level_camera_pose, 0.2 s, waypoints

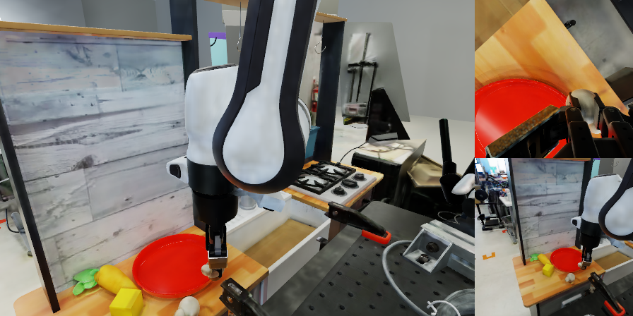R -39 354 401, -2 100 2, 12 3 -99, 17. Camera 416, 0 34 94, 100 0 0
R490589350498600502512503401017

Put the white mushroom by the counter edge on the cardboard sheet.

R499586357500600500501500400000
